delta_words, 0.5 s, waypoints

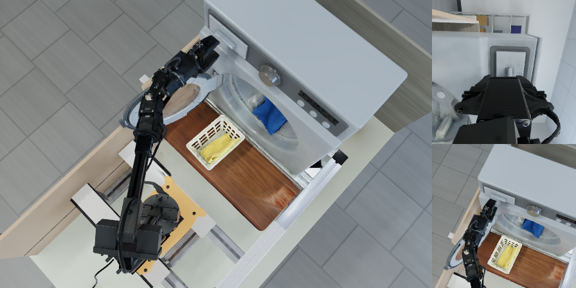R -9 644 366, 68 3 73, 0 -100 4, 36. Camera 1061, 0 97 25, 100 0 0

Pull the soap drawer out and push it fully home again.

R right 17 up 6 away 12 tipaway 1
